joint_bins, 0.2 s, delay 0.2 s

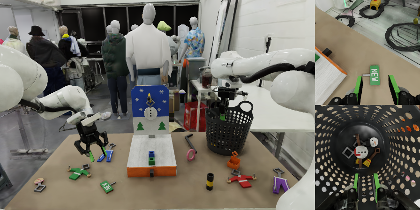R joints -20 30 32 -74 -13 95 132, 668 -359 182, -8 0 -100, -86 50 7, 29. L joints -16 2 10 -122 -30 88 144, 381 249 137, -54 -47 -70, -66 75 1, 48. Camera -309 -14 611, 94 1 -34, 1 -100 -2

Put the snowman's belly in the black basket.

120 107 134 116 148 141 120 91 128 128 128 128 128 128 128 147
